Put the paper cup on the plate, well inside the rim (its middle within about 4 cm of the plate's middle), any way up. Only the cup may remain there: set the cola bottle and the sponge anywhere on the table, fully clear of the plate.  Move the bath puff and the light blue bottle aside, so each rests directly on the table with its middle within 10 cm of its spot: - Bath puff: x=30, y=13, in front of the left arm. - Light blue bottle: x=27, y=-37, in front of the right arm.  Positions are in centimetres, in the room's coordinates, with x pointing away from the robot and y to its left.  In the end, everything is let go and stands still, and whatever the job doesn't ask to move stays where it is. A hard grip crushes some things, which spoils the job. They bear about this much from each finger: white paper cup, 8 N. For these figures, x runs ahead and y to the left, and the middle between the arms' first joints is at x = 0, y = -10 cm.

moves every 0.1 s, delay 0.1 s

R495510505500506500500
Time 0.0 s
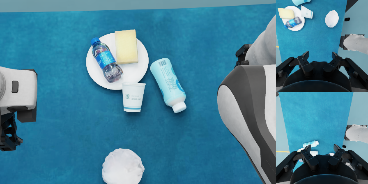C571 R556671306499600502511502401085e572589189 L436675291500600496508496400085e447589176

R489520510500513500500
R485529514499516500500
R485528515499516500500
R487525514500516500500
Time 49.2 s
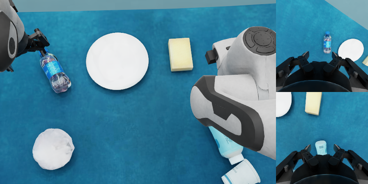C571 R559721316501600499596499528084e563581230 L426705340500600501587500549084e438585236

R507508472500496501500
R504505484
R504505488501498500500
R503506488
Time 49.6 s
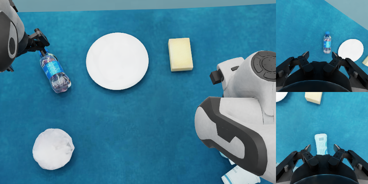C571 R561723308501600499595499533084e563581224 L426705340500600501587500549084e438585236

R505509483500498500500
R502505489
R501504495500498501500
R501505495
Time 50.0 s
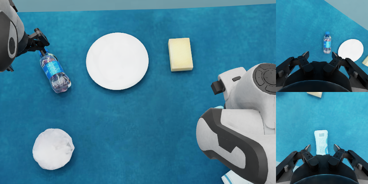C571 R563726303501600499594499535084e563581222 L426705340500600501587500549084e438585236

R502506494
R501505495501499500500
R501505496
R501505495500498500500
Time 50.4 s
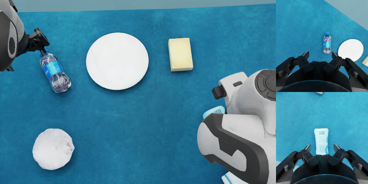C571 R564728300501600500593499536084e564581223 L426705340500600501587500549084e438585236

R501505496
R500503499
hold
hold
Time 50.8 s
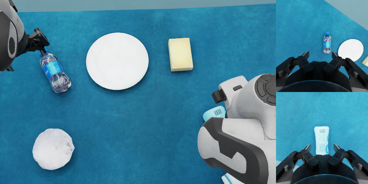C571 R564729299501600499593499537084e564581225 L426705340500600501587500549084e438585236

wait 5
R500512499
R500524498500500501500
R500531499
R501526501
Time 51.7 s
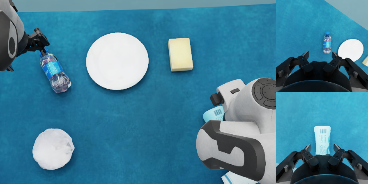C571 R564738298500600499593500538084e565582233 L426705340500600501587500549084e438585236

R501517502
R500514501
R500507500
R500502501
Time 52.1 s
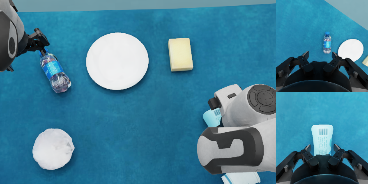C571 R564744298500600499593500538084e567584245 L426705340500600501587500549084e438585236

R501498501501500500460
R500499500500500500460
R500500499500500500460
R500500499500500500460
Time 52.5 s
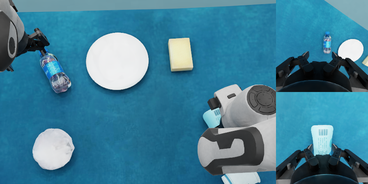C571 R564744299500600500593500538061e567584246 L426705340500600501587500549084e438585236

R500500499500500500460
R500500499500500500460
R500501499500500500460
hold
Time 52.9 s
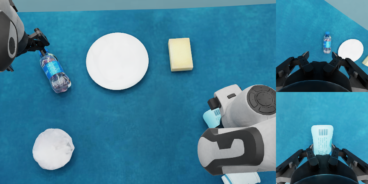C571 R564744299500600500593500538060e567584246 L426705340500600501587500549084e438585236

R499496504
R497492508
R495484512
R494479513
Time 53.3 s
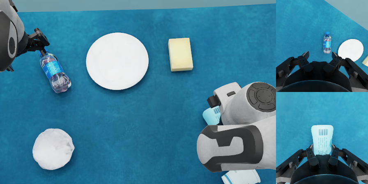C571 R563741301500600500593500538060e567584244 L426705340500600501587500549084e438585236

R496485507
R499495502
hold
hold
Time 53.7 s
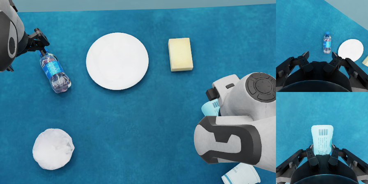C571 R562738303500600499593500538060e566583239 L426705340500600501587500549084e438585236

R500498502
R500498501
R500498501
R500498500
R500498500
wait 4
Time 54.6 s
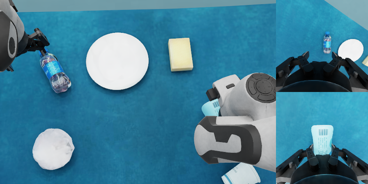C571 R562738303500600500593500538060e566583240 L426705340500600501587500549084e438585236

hold
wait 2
R501500501500509500490
R502500501500517500490
R501500502500519500490
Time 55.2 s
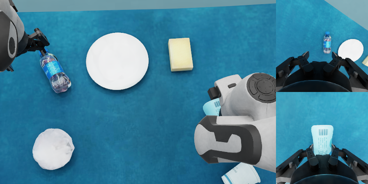C571 R563738303500600500597500526060e566583239 L426705340500600501587500549084e438585236

R500500502500519500490
R500501502500519500490
R501501502500519500490
R501501502500519500490
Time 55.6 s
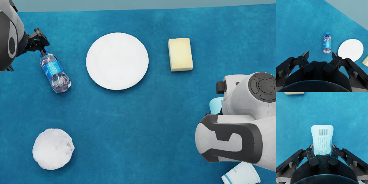C571 R563738303500600500600500497060e566583239 L426705340500600501587500549084e438585236

R501501503500519500490
R500502502500519500490
R500502502500519500490
R500501503500519499490
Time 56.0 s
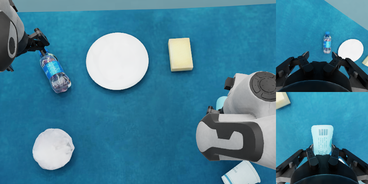C571 R564738304499600500595500468060e566583240 L426705340500600501587500549084e438585236

R501501503500519499490
R501501503500519500490
R501502502499519500490
R500502502500519500490
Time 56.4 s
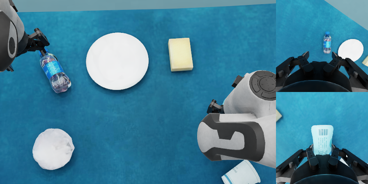C571 R564738305500600500581500442060e566583240 L426705340500600501587500549084e438585236

R500502502500519500490
R500502502500519500490
R500502502500519500490
R500502502500519500490
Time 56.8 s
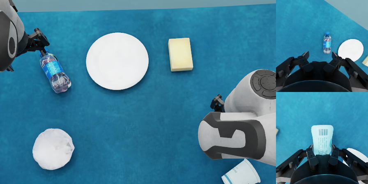C571 R564738305500600500561500421060e566583241 L426705340500600501587500549084e438585236

R500502501500519500490
R501504502500515500490
R501506503500510500490
R501508503500505500490
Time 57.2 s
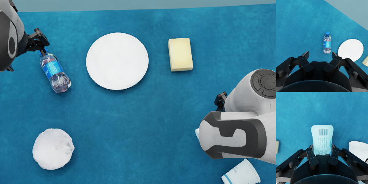C571 R565739306500600499542499409060e567583243 L426705340500600501587500549084e438585236

R500508502
R499508501
R500508501
R500506501500500500525
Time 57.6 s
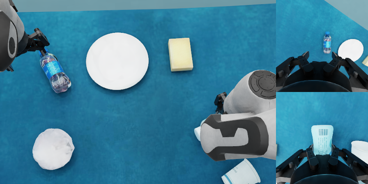C571 R565742306500600499541499409060e568584247 L426705340500600501587500549084e438585236

R500503501500500500525
R499501501500500500525
R500501500500500500518
R499502499500500500509
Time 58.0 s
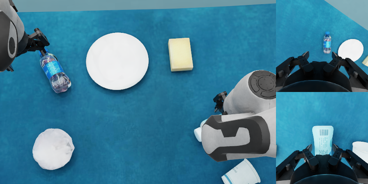C571 R565742306500600500541500409085e569585248 L426705340500600501587500549084e438585236

R499502499
R499502499
R500502499
R500502499
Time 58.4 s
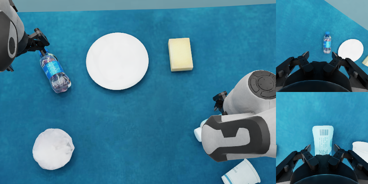C571 R565742306500600500541500409085e569585248 L426705340500600501587500549084e438585236

hold
hold
hold
hold
hold
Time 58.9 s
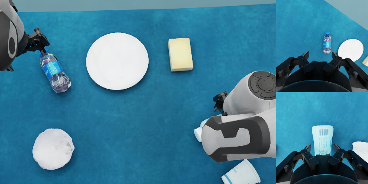C571 R565743306500600500541500409085e569584247 L426705340500600501587500549084e438585236

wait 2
R500485500
R500471500
R500456493497499494500
R500455486493498489500
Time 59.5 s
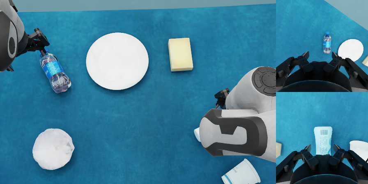C571 R565733306502600499542498409085e565583236 L426705340500600501587500549084e438585236

R500467478491498486500
R499477476492498487500
R499491471493498488500
R498497469494498489500
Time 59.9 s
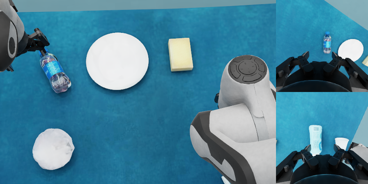C571 R565723296521597487543479412085e558582218 L426705340500600501587500549084e438585236

R498502468494498489500
R498502468494499489500
R498502469494499490500
R499501470494498491500
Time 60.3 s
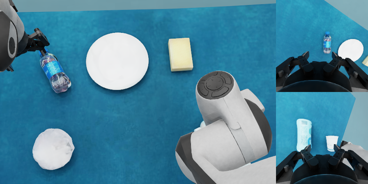C571 R563724283536591479541465416085e556583213 L426705340500600501587500549084e438585236

R499501482497499494500
R501503485498499494500
R502504485497499494500
R502506482496499493500
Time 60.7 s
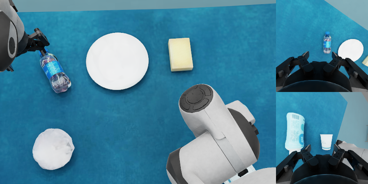C571 R564725275544586476539457418085e555583211 L426705340500600501587500549084e438585236

R500504489497500496500
R503504493
R504505496
R505507496
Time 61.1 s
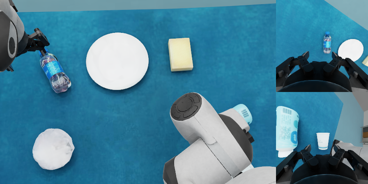C571 R564727272547584474537454420085e554583214 L426705340500600501587500549084e438585236

R504507496
R503506496
R503505496
R503505497
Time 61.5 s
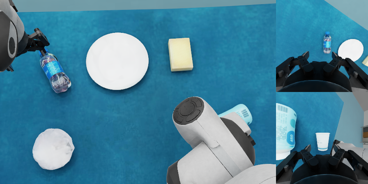C571 R565729270547584474537454420085e554582215 L426705340500600501587500549084e438585236

R503503498
hold
hold
hold
